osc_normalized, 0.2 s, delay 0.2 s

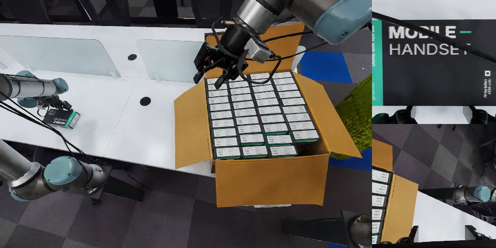R 277 63 505, -28 50 -82, -32 76 57, 71. L 382 1001 19, 0 0 -100, 0 100 0, 71. Camera -62 20 879, 46 18 -87, 19 -98 -10

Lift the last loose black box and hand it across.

[0.000, 0.000, 0.000, 0.000, 0.000, 0.000, -0.63, -0.072, 0.014, -0.004, 0.001, -0.008, 0.103, -0.64]
